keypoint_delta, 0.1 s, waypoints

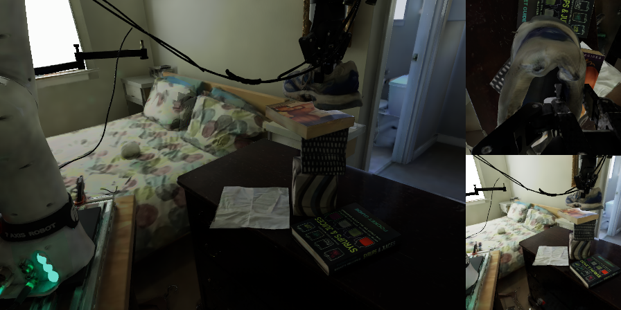R 194 140 665, 0 100 -1, -84 -1 -54, 25. Camera 525, -2 44 90, 100 6 0

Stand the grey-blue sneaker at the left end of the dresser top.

R488499516480500489522500516
